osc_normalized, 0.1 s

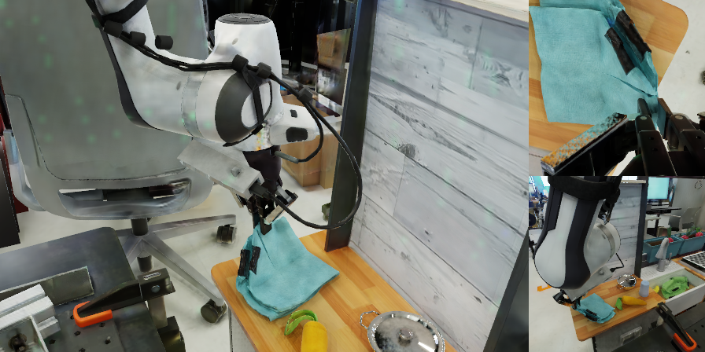R 555 331 74, 9 4 -100, -40 92 0, 9. Camera 273 -305 590, 35 78 -52, 91 -41 0

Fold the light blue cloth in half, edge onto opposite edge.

[0.001, 0.002, -0.002, 0.000, 0.000, 0.000, 1.00]
